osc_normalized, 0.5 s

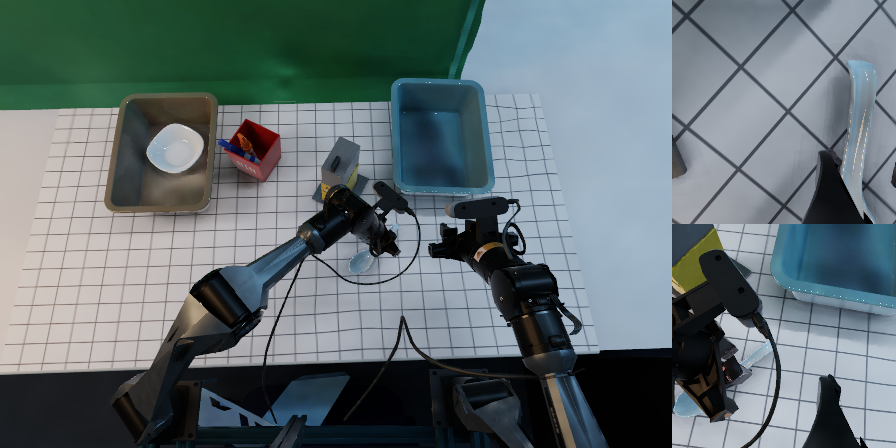R 292 -263 207, 64 8 -77, 12 -99 0, 39. L 327 -147 42, 5 -34 -94, -74 -64 19, 36. Camera 73 -32 878, 33 -2 -94, -3 -100 1

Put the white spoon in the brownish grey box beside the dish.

[0.000, 0.000, 0.000, 0.000, 0.000, 0.000, 0.20, -0.018, -0.033, -0.056, 0.147, -0.126, 0.037, 0.27]
